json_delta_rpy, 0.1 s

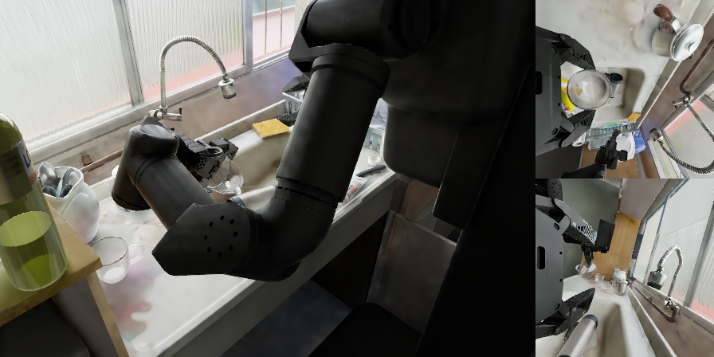R 430 -66 319, 27 96 0, 26 -7 -96, 95. L 346 196 260, 35 -62 -70, -1 -75 66, 82. Camera -278 683 817, 57 -58 -58, -71 -70 0

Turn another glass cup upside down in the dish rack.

{"right": {"position": {"x": 0.8, "y": 3.4, "z": 0.3}, "rotation": {"roll": 0.4, "pitch": 0.1, "yaw": -0.4}}, "left": {"position": {"x": 5.3, "y": -14.9, "z": 6.0}, "rotation": {"roll": -4.1, "pitch": 2.1, "yaw": 1.5}, "grip": 0.43}}
